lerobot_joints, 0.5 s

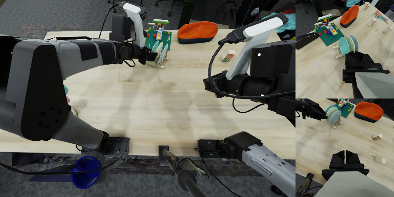R joints 20 46 41 -42 0 -6, 248 -160 155, 64 23 -74, 41 -91 7, 4. L joints -15 97 57 -4 31 13, 414 42 109, 48 -65 -59, -71 -68 17, 4. Camera 11 52 532, 37 4 -93, 2 -100 -3
{"right_j1.pos": 19.8, "right_j2.pos": 45.7, "right_j3.pos": 41.0, "right_j4.pos": -42.5, "right_j5.pos": 0.1, "right_j6.pos": -5.7, "right_grip.pos": 5, "left_j1.pos": -15.0, "left_j2.pos": 97.0, "left_j3.pos": 57.5, "left_j4.pos": -3.7, "left_j5.pos": 30.6, "left_j6.pos": 13.4, "left_grip.pos": 4}

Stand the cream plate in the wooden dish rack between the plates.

{"right_j1.pos": 19.8, "right_j2.pos": 45.7, "right_j3.pos": 41.0, "right_j4.pos": -42.5, "right_j5.pos": 0.1, "right_j6.pos": -5.7, "right_grip.pos": 4, "left_j1.pos": -15.1, "left_j2.pos": 97.7, "left_j3.pos": 57.0, "left_j4.pos": -2.0, "left_j5.pos": 30.7, "left_j6.pos": 13.4, "left_grip.pos": 0}
